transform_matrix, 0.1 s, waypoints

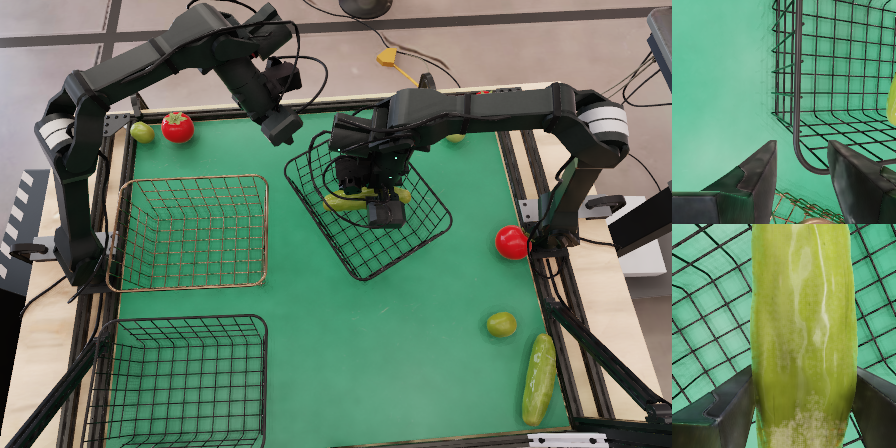R 71 -102 123, -2 14 -99, 100 -1 -2, 43. L 184 57 175, -23 -38 -90, -80 -44 39, 25. Camera -278 -10 867, 37 -2 -93, -8 -100 -1
right matrix: 0.009 1.000 -0.018 0.071 0.990 -0.006 0.139 -0.102 0.139 -0.019 -0.990 0.123; gripper: 0.043
left matrix: 0.547 -0.805 -0.231 0.184 -0.812 -0.444 -0.379 0.057 0.202 0.395 -0.896 0.175; gripper: 0.025

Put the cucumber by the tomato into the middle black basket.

right matrix: 0.036 0.999 -0.012 0.074 0.990 -0.034 0.140 -0.100 0.140 -0.017 -0.990 0.092; gripper: 0.000
left matrix: 0.547 -0.804 -0.231 0.183 -0.812 -0.444 -0.379 0.056 0.202 0.395 -0.896 0.175; gripper: 0.024
